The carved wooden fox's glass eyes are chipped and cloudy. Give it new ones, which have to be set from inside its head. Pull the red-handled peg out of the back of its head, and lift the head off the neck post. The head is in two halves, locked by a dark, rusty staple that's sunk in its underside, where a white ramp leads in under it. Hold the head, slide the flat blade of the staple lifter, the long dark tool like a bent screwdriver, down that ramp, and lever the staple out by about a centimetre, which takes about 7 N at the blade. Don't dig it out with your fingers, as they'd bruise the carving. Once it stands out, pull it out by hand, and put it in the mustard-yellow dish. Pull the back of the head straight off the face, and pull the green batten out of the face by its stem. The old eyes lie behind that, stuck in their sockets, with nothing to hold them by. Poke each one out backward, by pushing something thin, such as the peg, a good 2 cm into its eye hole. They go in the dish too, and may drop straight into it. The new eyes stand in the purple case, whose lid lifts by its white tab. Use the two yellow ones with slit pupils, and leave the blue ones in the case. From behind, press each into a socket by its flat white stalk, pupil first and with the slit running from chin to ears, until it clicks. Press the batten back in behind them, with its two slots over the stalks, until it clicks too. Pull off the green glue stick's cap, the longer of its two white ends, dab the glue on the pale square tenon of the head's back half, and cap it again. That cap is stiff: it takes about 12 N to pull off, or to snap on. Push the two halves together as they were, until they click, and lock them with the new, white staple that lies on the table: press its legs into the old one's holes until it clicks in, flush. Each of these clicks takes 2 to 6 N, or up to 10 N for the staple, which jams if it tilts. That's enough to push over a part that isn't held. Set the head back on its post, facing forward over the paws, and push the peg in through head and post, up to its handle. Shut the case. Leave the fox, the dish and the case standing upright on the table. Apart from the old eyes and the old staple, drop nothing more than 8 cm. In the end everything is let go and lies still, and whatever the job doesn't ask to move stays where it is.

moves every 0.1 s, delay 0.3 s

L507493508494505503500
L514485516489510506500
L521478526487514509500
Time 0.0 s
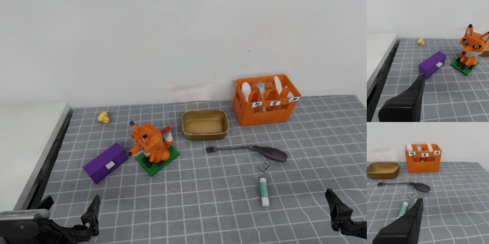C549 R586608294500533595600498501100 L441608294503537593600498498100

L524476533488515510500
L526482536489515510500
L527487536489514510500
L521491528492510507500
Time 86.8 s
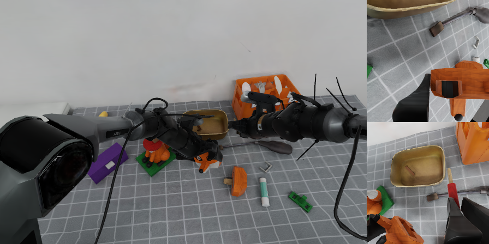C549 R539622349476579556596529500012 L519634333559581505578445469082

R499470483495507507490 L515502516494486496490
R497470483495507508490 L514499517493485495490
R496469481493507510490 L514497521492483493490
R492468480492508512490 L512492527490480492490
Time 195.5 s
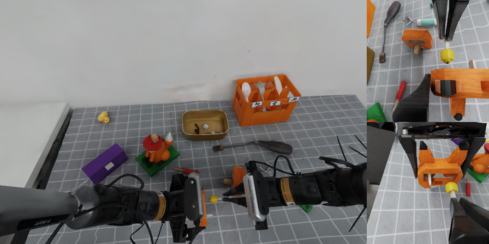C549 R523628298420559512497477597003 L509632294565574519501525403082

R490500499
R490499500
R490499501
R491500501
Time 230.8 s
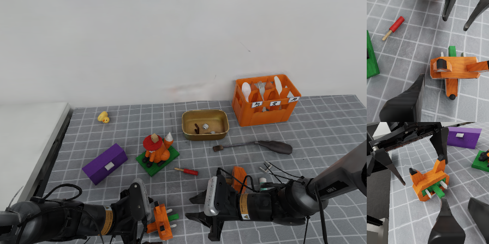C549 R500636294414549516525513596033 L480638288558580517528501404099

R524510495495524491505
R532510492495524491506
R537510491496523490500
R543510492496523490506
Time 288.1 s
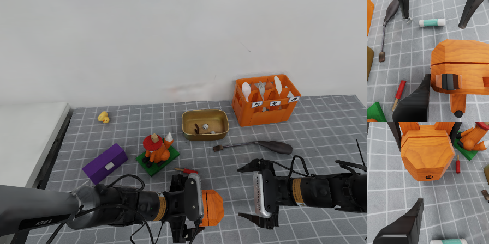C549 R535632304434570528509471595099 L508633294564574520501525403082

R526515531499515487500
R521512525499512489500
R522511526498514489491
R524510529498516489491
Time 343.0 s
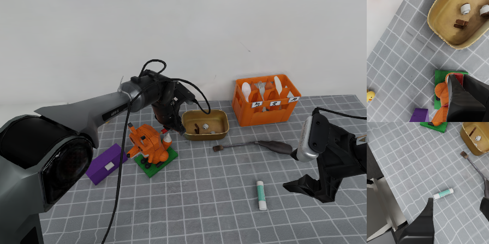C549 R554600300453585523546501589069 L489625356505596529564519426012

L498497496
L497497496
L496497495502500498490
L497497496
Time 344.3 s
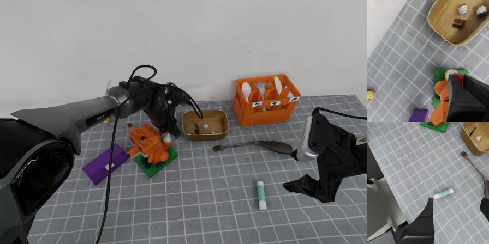C549 R554600300453585523546501589069 L487624354510594533564519426012

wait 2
L498500498499499500490
L496501496
L495501495498499500490
L494501494497499501490
L496501495
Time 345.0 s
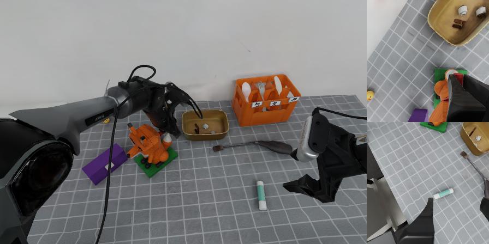C549 R554600300453585523546501589069 L487624353510594533565519426012

L496501496
L497501496
L497501496
L497501496
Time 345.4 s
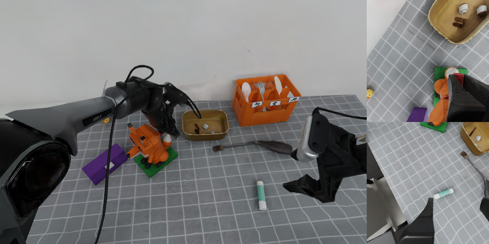C549 R554600300453585523546501589069 L486624353511594533565518427012

L497501496
L498501497
L499501498
hold
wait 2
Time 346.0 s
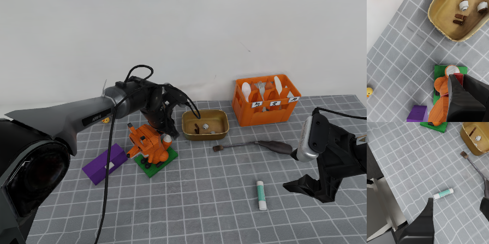C549 R554600300453585523546501589069 L486624352510594531565518427012

L500500500500500500519
L500500500500500500519
L500500500501500500513
L501500502
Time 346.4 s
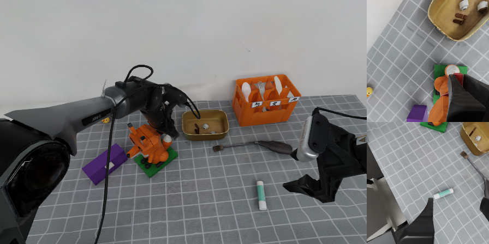C549 R554600300453585523546501589069 L486624352510595531565518426014

L501500502
L500501502
L505485504
L510469507501501500500
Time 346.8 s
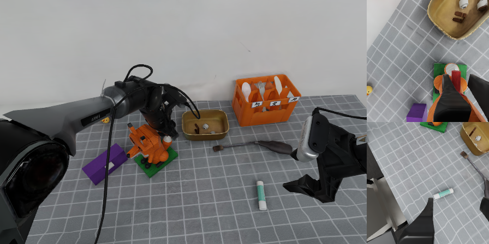C549 R554600300453585523546501589069 L485624352509595530566517427030

L509457500500501500520
L505454490499501500520
L502455483499501500529
L501456481499501500521
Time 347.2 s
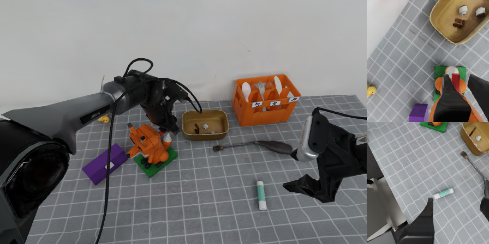C549 R554600300453585523546501589069 L487616354510594532566518427040

L502471486499500500509
L502485492
L502496496
L502499497
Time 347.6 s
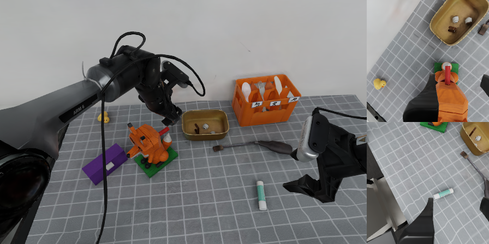C549 R554600300453585523546501589069 L487603350510594533566518427069

L502499498
L502499498
hold
hold
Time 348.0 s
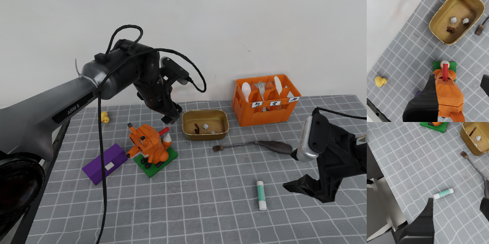C549 R554600300453585523546501589069 L487601349510594532566518427069

hold
hold
hold
hold
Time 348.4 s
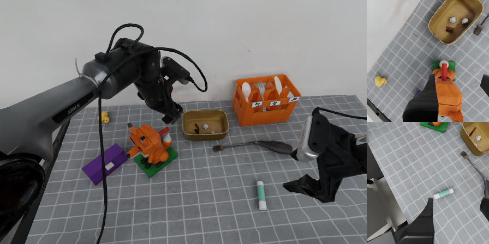C549 R554600300453585523546501589069 L488601349510594532566518427069

hold
hold
hold
hold
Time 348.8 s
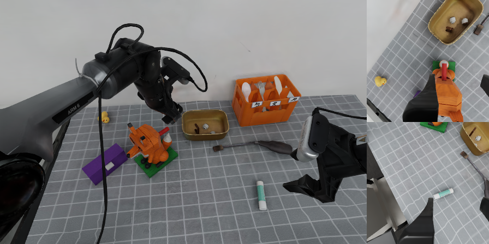C549 R554600300453585523546501589069 L488601349510594532566518427069

hold
hold
hold
hold
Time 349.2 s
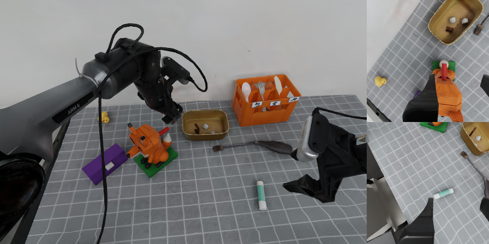C549 R554600300453585523546501589069 L488601349510594532566518427069

hold
hold
hold
hold
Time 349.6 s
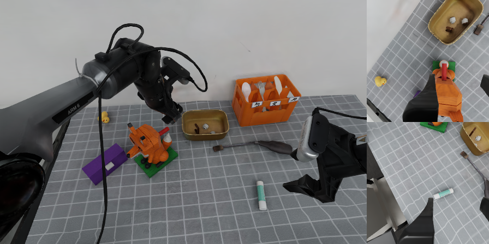C549 R554600300453585523546501589069 L488601349510594532566518427069

done
